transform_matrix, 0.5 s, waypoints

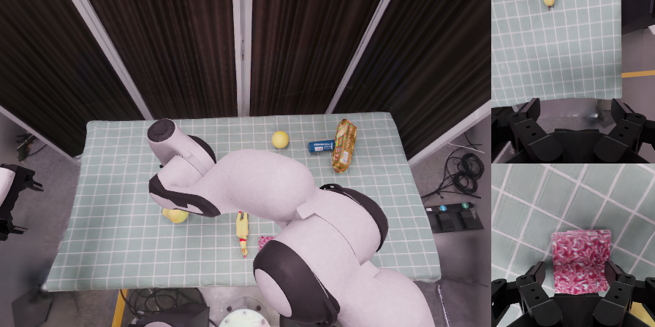R 504 228 23, 0 -1 -100, -85 -53 1, 72. L 310 498 308, 1 1 -100, -100 2 -1, 85. Camera 193 8 889, 41 3 -91, 7 -100 0
right matrix: 0.529 -0.849 -0.005 0.504 -0.849 -0.529 -0.005 0.228 0.002 0.007 -1.000 0.023; gripper: 0.072
left matrix: -0.019 -1.000 0.011 0.310 -1.000 0.019 0.006 0.498 -0.006 -0.011 -1.000 0.308; gripper: 0.085

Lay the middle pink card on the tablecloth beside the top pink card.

right matrix: 0.534 -0.846 0.002 0.502 -0.846 -0.534 0.000 0.228 0.001 -0.002 -1.000 0.020
left matrix: -0.011 -1.000 0.014 0.310 -1.000 0.012 0.005 0.499 -0.005 -0.014 -1.000 0.308
